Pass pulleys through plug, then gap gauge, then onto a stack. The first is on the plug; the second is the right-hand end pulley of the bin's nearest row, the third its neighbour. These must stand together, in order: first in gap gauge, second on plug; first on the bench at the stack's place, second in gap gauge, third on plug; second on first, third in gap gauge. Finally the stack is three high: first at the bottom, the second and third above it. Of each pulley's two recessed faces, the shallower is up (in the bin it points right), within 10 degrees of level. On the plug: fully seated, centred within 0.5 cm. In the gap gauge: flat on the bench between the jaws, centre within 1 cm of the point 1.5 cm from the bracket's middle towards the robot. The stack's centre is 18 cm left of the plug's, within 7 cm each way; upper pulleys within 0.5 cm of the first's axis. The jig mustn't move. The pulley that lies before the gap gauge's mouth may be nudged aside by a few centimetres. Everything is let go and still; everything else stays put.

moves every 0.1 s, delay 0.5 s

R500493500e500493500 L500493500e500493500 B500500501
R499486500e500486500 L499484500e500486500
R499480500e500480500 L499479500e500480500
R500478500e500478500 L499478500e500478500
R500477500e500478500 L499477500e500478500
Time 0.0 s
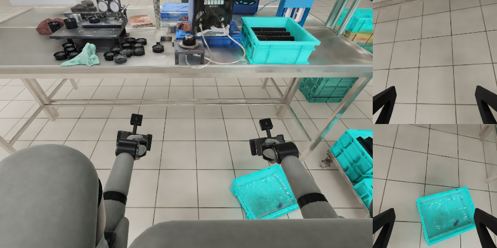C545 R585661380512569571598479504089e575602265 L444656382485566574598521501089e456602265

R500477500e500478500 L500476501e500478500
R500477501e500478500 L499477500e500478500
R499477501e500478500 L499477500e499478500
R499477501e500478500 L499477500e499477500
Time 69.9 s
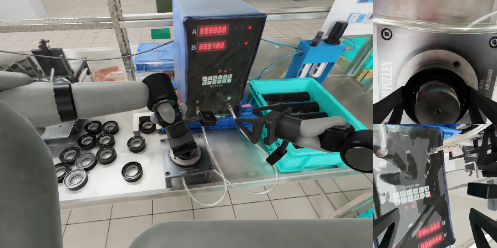C545 R541587346436530571424488437079e611514265 L501618340525597507525500403069e429536291

L498474499
L498461499
L477471509499499500493
L457486518499499500493
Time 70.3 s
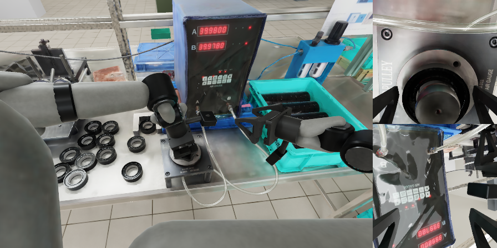C545 R541587346436530571424488437079e611514265 L501618340525597507525500403083e429535291

L443496526500499501495
L438500527
L448503530
L456505534499501500500
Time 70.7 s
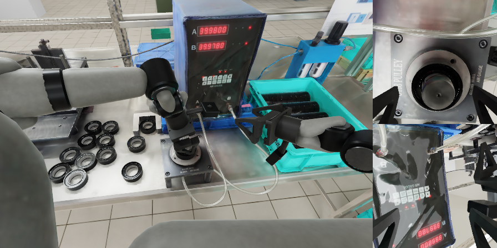C545 R541587346436530571424488437079e611514265 L501606341526596507524500403081e428530289

L468511539499503500500
L476516543499503500500
L489522543498505499500
L492523545498505499500e521532528
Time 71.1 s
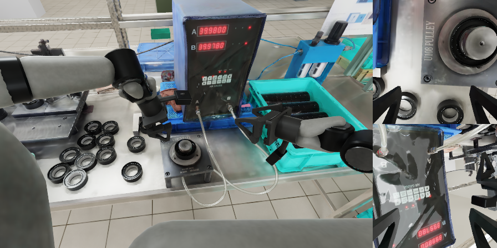C545 R541587346436530571424488437079e610514265 L479607353525597507524500403076e424525284

L491522542499505499500e524532527
L493524536498505499500
L498524517497503499500
L506521503
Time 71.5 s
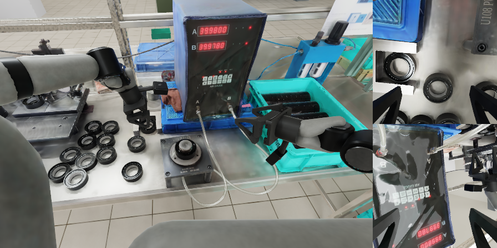C545 R541587346436530571424488437079e611514265 L466611371524597507521502402076e428530289

L508516498
L504514499
L500509500
L500505501
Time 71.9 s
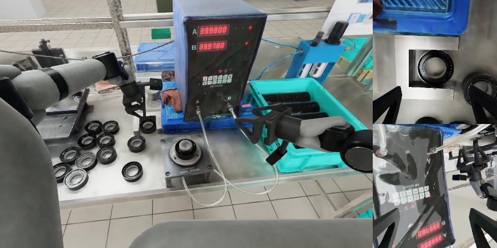C545 R541587346436530571424488437079e611514265 L460620387524597506517502401076e435540298

hold
hold
hold
hold
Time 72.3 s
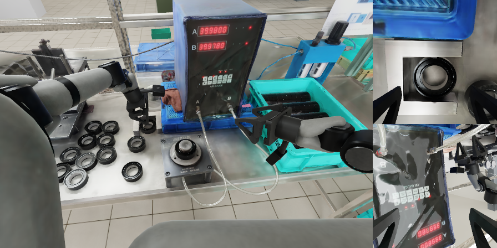C545 R541587346436530571424488437079e611514265 L462626385525597503515500401076e438544300

L500509500
L500518500
L500524498
L502523498
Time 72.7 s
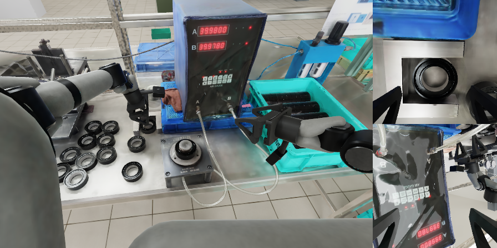C545 R541587346436530571424488437079e611514265 L462626386525597503515500401076e439545300

L502518500
L502515500
L502510499
L501506499
L501501500500500500482
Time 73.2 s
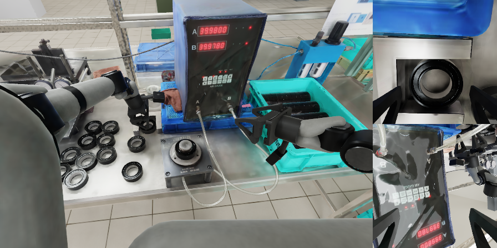C545 R541587346436530571424488437079e611514265 L462634386525597504515500401076e441549301

L500499501501499500482
L500498501501500500491
L500498500500500500492
L500499499499499500492
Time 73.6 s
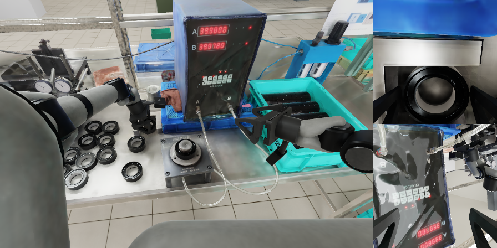C545 R541587346436530571424488437079e611514265 L462639386525597503515500401076e443551302

L500498499500500500492
L499493500
L500488500
L501479499
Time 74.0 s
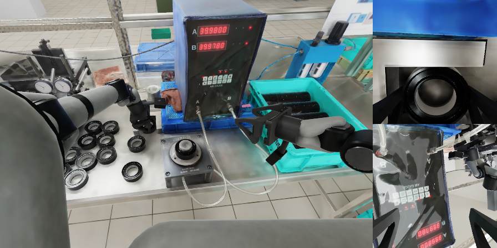C545 R541587346436530571424488437079e611514265 L462639386525597505515501401067e443552302

L499469501
L497465492500499499490
L496468481
L494476462500498500490
L489482452501496501490
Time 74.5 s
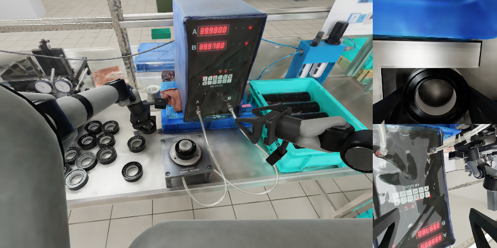C545 R541587346436530571424488437079e611514265 L462638385525597504515500401067e440550300

L486482447501495501490
L486480448501495501490
L488480448501495501490
L490480449501496501490e479472459
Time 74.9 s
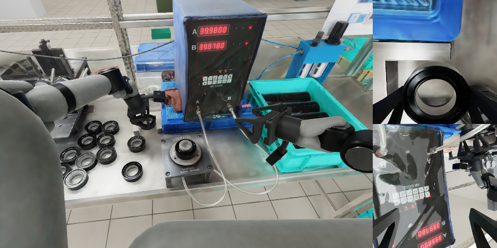C545 R541587346436530571423488437079e611514265 L464626374527596503516499401067e430540292

L490482449501496501490e483474459
L490484449500495500490
L491497466499496501490
L493506486
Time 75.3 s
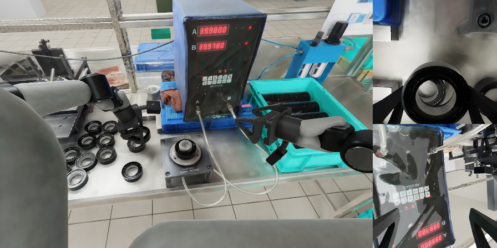C545 R541587346436530571424488437079e611514265 L461621355526596505520500402067e420531279

L498510499
L500513498
L500510499
L500506499
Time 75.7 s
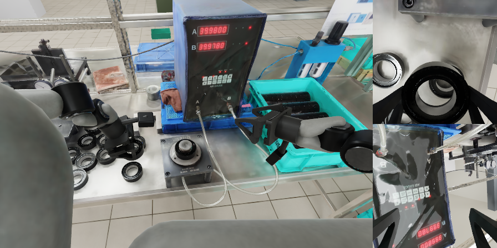C545 R541587346436530571424488437079e610514265 L458617335525597505525498403067e415523267

L500502501
L500500503
L500499502
L500499502
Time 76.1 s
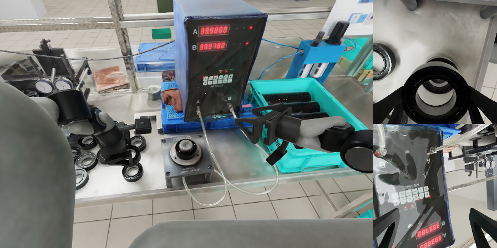C545 R541587346436530571424488437079e611514265 L457621334524597506526499403067e414523266

L500499502
hold
L500499501
hold
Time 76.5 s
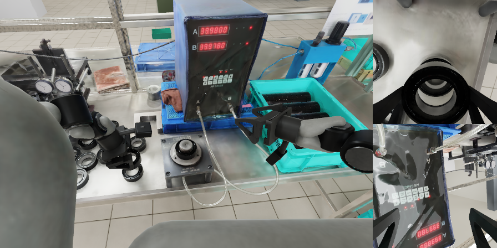C545 R541587346436530571424488437079e611514265 L457622334525597506526499403067e414524266

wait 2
L499504500
L499509500
L498517499
L499523497
L500521496
L501517496
L502510498
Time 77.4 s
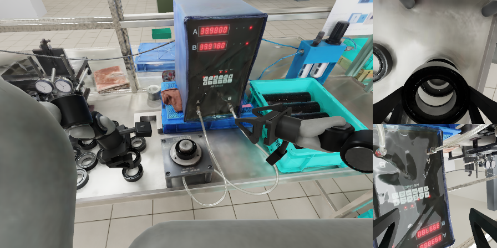C545 R541587346436530571424488437079e611514265 L457623335524597507526501403067e414525267

L500506499
hold
hold
L501500500500500499518
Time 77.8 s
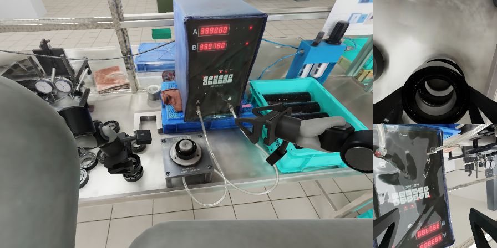C545 R541587346436530571424488437079e611514265 L456632334525597506526500403067e414529268

L501500500500500500518
L500500499500500500515
hold
L499492500
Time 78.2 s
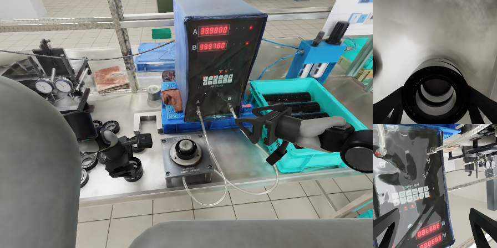C545 R541587346436530571424488437079e611514265 L456633334524597506526500403067e414530269

L499485500
L503471499
L506458498
L520451500
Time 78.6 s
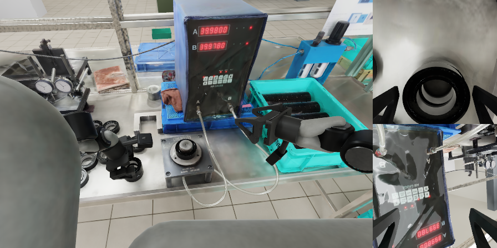C545 R541587346436530571424488437079e611514265 L457633334525597507525500403083e414529269

L533451501
L545453502
L550455503
L556464503
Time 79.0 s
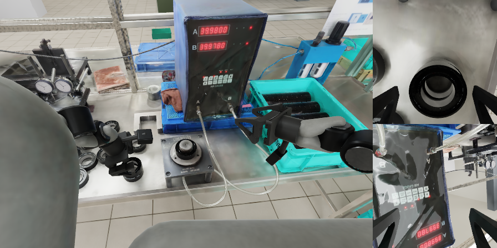C545 R541587346436530571424488437079e611514265 L458625335525597507525501403083e415526268

L559472505
L565482507
L567488507
L548500504
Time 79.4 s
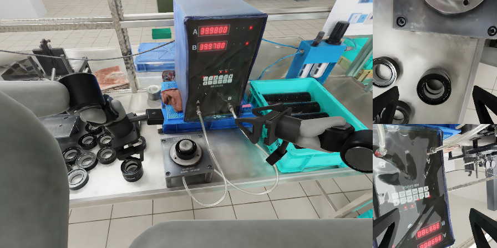C545 R541587346436530571424488437079e611514265 L471607336524597507527501404083e417521270

L525509501
L506516497
L500517497
L500512498
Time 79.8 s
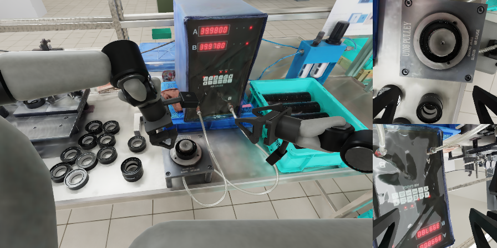C545 R541587346436530571424488437079e611514264 L495598339524597508526501403083e423524282

L501507499
L501503500
hold
hold
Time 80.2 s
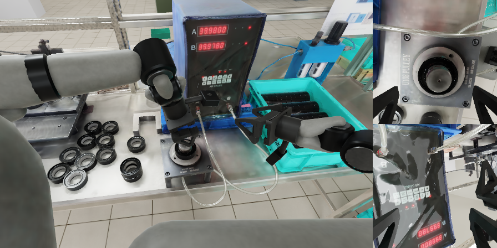C545 R541587346436530571424488437079e611514265 L501602340525597507526501403083e427529289

hold
hold
hold
hold
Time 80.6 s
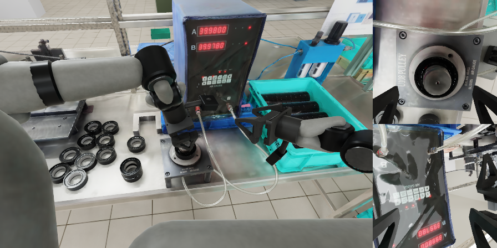C545 R541587346436530571424488437079e611514265 L501604340525597507526501403083e427531289

L500509499
L500520499
L500526498
L501524499
L502518500
L501516499
L501511499
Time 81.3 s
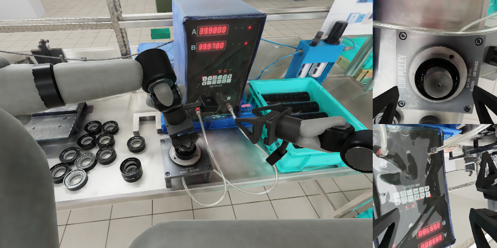C545 R541587346436530571424488437079e611514265 L500608340525597508526501403083e428533290

L500507499
L500502500500500500475
L500499501500500500475
L500498500500500500485
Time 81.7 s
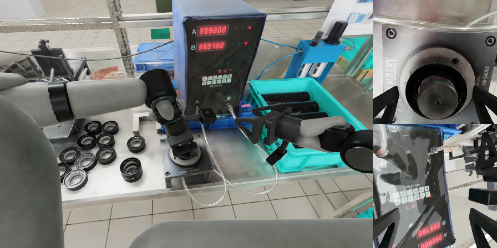C545 R541587346436530571424488437079e611514265 L501616340525597507526501403083e428538291

L500498500500500500492
L500498500500500500492
L500498500500500500492
L500493500
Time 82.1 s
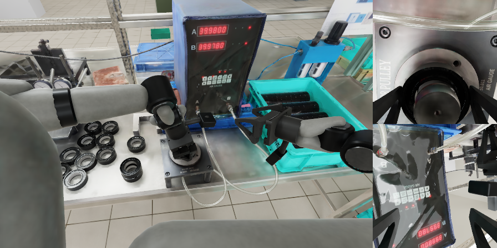C545 R541587346436530571424488437079e611514265 L501618340525597507526500403067e428539291

L500488500
L500479499
L500469499
L500463500
L497465501
L477479511
L456493520
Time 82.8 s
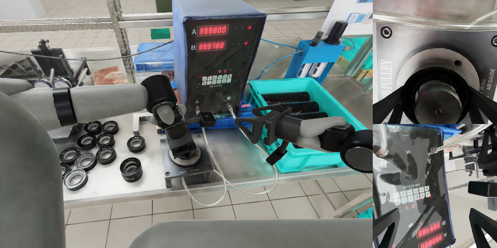C545 R541587346436530571424488437079e611514265 L501617340525597507526500403067e428537291

L443500528
L440503528
L451506529500501500490
L459511531500502500490
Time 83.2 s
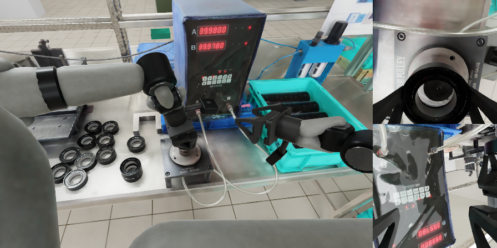C545 R541587346436530571424488437079e611514265 L500605341527596506524500403067e427531288

L469519533500503500490
L477524535499504500490
L488526534499506499490
L492526534499507499490e514531521
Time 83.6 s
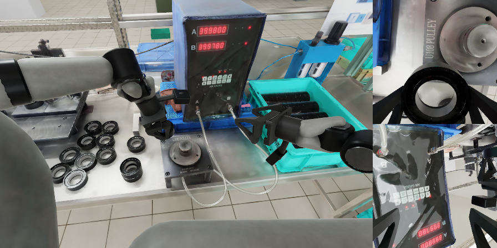C545 R541587346436530571424488437079e610514265 L479607353526596507523501403067e423527284

L496523521499504499490e511526515
L501522508
L502519499
L505513500
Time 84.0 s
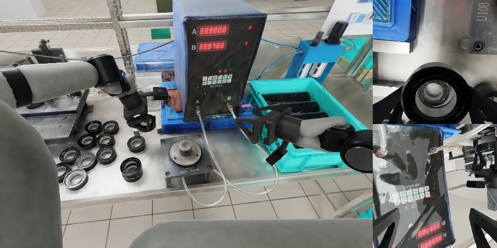C545 R541587346436530571424488437079e611514265 L466615367525597506519502402067e425532287

L500509500
L499504502
L501500503
L501498502
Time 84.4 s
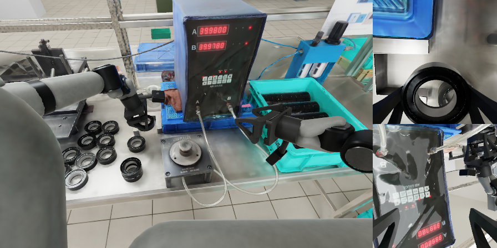C545 R541587346436530571424488437079e611514265 L465625373526597504516499401067e428540291

L500497502
L500497502
L500497502
L500497502
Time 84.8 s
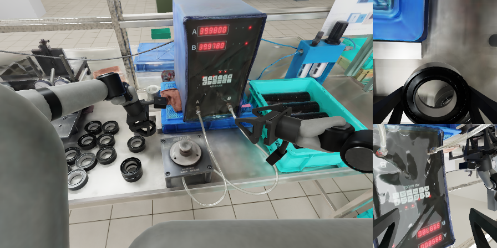C545 R541587346436530571424488437079e611514265 L465628372526597503516499401067e429543292

L500498501
L500498501
hold
hold
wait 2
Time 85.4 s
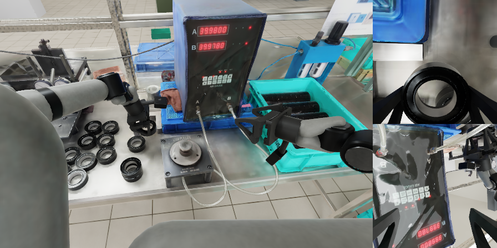C545 R541587346436530571424488437079e611514265 L465628373526597504516500401067e429543292

L499504500500501500490
L499510500
L498515499
L499517497
L499512499
L500504503
L500501509
L500499513
L500502512
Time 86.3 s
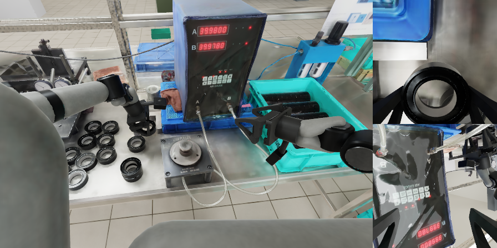C545 R541587346436530571424488437079e611514265 L464632373526597504515500401067e430545293

L501504510
L501508510
L501511509
L502512508
